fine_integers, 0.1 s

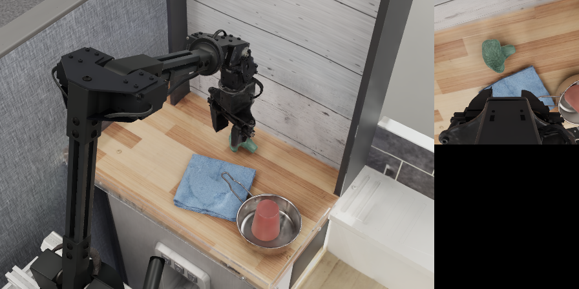R 342 39 84, -1 0 -100, -20 -98 0, 36. Camera -163 -340 771, 51 41 -75, 62 -78 0
34191,3909,8359,-31227,3115,187,3563

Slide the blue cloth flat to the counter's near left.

31224,4495,8417,-30850,5500,30,3044
